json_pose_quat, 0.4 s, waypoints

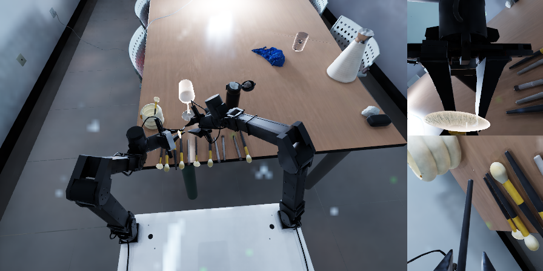R 372 55 148, 26 76 -60, -57 -38 -72, 22. L 341 86 171, 40 -92 -5, -64 -24 -73, 7. Camera -179 22 881, 57 -3 -82, -8 -100 -2
{"right": {"position": [0.372, 0.055, 0.148], "rotation": [0.445, -0.831, 0.333, 0.024], "gripper": 0.022}, "left": {"position": [0.341, 0.086, 0.171], "rotation": [0.118, 0.398, -0.606, 0.678], "gripper": 0.007}}

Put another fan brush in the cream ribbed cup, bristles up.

{"right": {"position": [0.357, 0.036, 0.132], "rotation": [0.308, -0.918, 0.242, -0.057]}, "left": {"position": [0.387, 0.152, 0.207], "rotation": [0.115, 0.607, -0.498, 0.609], "gripper": 0.000}}
